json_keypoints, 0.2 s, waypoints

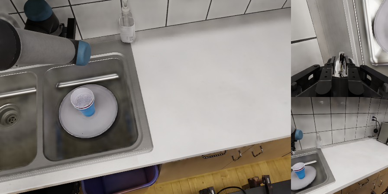R 159 724 79, 4 29 -96, -21 -93 -29, 20. Camera 357 -4 890, 9 46 -88, 98 -20 0
{"arm": {"points": [154.4, 688.8, 193.4, 163.0, 742.3, 84.4, 154.5, 705.4, 72.9]}}

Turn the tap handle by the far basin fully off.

{"arm": {"points": [157.2, 693.4, 189.0, 163.2, 746.9, 79.9, 159.7, 709.2, 68.4]}}
